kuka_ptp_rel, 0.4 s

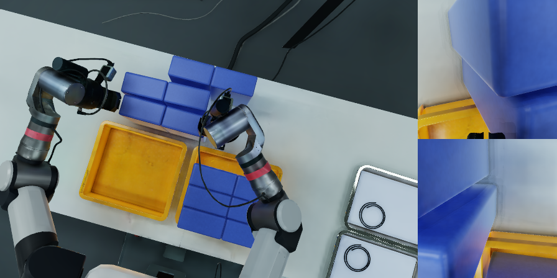R joints -83 -31 40 -69 -64 92 -42, 451 -48 219, 1 18 -98, -1 -98 -18, 0. L joints -58 53 -10 -71 70 93 79, 457 292 215, 8 -32 -95, -5 -95 31, 0. Camera 338 -70 1269, 8 3 -100, 26 -97 -1

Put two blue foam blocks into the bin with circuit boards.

R: PTP_REL {A1 -0.03, A2 3.52, A3 1.44, A4 4.16, A5 1.86, A6 -2.93, A7 -0.55}
L: PTP_REL {A1 0.72, A2 -1.28, A3 -3.07, A4 -0.52, A5 -0.34, A6 -3.37, A7 -1.53}
